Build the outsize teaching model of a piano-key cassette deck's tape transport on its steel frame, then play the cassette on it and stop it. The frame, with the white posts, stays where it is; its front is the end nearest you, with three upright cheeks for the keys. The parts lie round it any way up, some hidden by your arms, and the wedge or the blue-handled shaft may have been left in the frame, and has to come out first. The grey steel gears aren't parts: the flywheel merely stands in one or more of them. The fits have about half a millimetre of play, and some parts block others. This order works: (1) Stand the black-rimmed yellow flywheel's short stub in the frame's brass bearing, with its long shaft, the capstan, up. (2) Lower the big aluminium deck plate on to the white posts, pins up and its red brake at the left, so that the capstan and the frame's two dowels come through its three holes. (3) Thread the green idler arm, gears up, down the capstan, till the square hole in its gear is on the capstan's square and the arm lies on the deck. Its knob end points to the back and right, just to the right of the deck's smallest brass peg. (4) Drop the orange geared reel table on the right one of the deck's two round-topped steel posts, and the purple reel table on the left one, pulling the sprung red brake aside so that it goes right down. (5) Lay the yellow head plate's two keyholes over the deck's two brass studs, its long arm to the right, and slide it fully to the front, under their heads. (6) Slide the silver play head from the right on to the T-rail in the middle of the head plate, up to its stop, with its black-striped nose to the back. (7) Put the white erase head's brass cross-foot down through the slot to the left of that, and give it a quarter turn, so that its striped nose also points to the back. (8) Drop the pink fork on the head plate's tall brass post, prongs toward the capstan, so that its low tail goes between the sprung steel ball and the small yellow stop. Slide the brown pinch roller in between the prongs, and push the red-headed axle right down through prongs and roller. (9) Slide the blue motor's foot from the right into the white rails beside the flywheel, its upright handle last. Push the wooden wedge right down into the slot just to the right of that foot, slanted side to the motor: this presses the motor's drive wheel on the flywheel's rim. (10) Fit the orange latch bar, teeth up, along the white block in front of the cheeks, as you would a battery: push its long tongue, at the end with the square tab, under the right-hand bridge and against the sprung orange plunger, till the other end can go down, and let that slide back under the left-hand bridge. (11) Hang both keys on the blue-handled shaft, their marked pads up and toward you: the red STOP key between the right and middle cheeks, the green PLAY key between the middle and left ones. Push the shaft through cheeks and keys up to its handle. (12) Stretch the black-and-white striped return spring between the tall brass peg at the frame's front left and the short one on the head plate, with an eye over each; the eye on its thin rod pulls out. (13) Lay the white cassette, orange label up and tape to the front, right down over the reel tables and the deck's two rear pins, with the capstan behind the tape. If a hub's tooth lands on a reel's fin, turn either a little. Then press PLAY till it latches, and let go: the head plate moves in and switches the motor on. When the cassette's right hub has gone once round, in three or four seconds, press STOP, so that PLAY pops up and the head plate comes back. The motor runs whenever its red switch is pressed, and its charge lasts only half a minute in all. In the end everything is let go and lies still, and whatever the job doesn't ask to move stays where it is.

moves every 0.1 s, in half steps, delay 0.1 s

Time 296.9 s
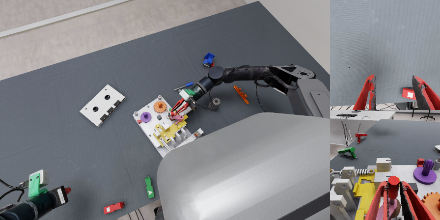C568 R508659311424526440439501579011 L416652239500597526592490538036

R501516498498500499490
R501514498
R501514498
R500510500
